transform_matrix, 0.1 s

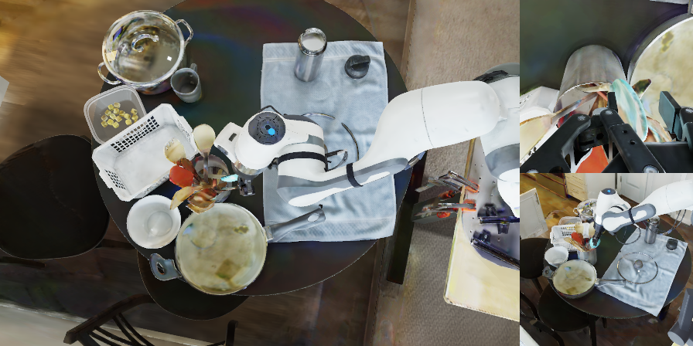R 773 201 244, 16 14 -98, -43 90 6, 44. Camera 667 400 1383, 5 -19 -98, -97 -26 0
matrix: -0.887 -0.435 0.158 0.773 -0.416 0.899 0.137 0.201 -0.202 0.056 -0.978 0.244; gripper: 0.044

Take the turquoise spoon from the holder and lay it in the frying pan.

matrix: -0.884 -0.428 0.187 0.780 -0.409 0.903 0.132 0.202 -0.225 0.040 -0.973 0.241
